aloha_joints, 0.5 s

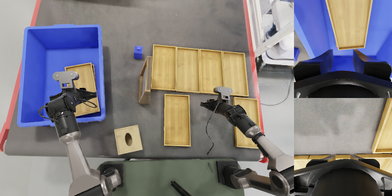R joints 20 96 -56 -16 33 35, 359 -205 87, 38 1 -93, 5 100 3, 30. L joints 23 90 -81 -6 62 18, 354 428 236, 46 8 -88, -12 99 2, 35. Camera 149 205 952, 25 -8 -96, 0 -100 8
[0.398, 1.566, -1.420, -0.109, 1.087, 0.312, 0.41, 0.353, 1.678, -0.973, -0.273, 0.583, 0.608, 0.35]

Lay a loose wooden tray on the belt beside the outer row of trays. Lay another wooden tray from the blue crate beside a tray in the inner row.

[0.529, 1.805, -1.610, -0.162, 1.036, 0.367, 0.42, 0.549, 1.659, -0.931, -0.377, 0.666, 0.861, 0.41]
